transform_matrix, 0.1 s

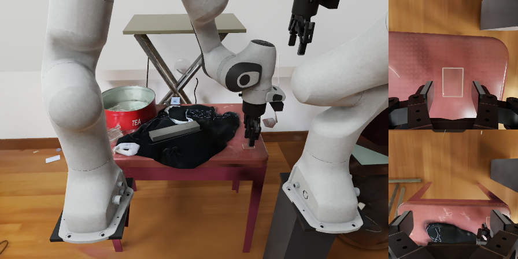R 336 -314 309, 3 0 -100, -100 1 -3, 85. L 209 -160 37, 0 0 -100, -100 -2 0, 43. Camera -551 63 584, 83 -3 -55, -4 -100 0
right matrix: -0.011 -1.000 0.026 0.336 -1.000 0.011 0.005 -0.314 -0.005 -0.026 -1.000 0.309; gripper: 0.085
left matrix: 0.019 -1.000 0.004 0.209 -1.000 -0.019 0.005 -0.160 -0.005 -0.004 -1.000 0.037; gripper: 0.043

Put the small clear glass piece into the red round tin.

left matrix: 0.016 -1.000 0.005 0.208 -1.000 -0.016 0.005 -0.160 -0.005 -0.005 -1.000 0.035
